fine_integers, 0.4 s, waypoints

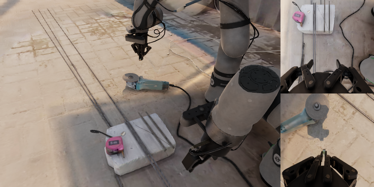R 341 -632 107, 1 2 -100, 78 -63 0, 11. L 332 228 191, 5 -20 -98, -97 -26 0, 89. Camera 586 575 742, -16 -79 -60, -98 20 0
34090,-63196,10727,-28232,-13516,-311,1101,33190,22835,19107,23832,-18290,2495,8920

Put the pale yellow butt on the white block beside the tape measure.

37725,-45737,13101,-30046,-9342,7,3,33215,22839,19117,23830,-18288,2493,8902
